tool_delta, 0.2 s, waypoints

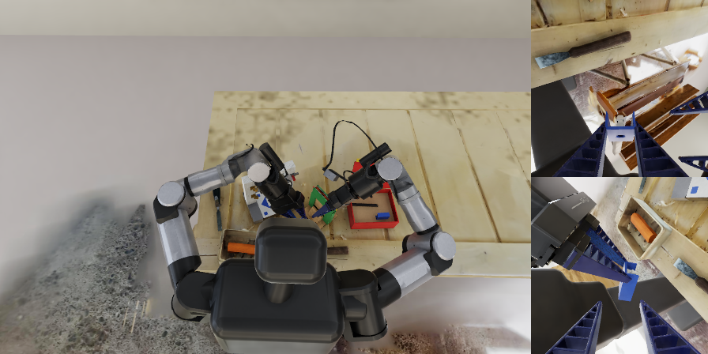R 158 951 416, -77 60 -23, 48 77 41, 42. L 108 990 417, 56 78 -29, 82 -57 4, 30. Camera 1269, -1 86 51, 100 2 0

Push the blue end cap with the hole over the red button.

R521496475490512468501 L504500498497497492470
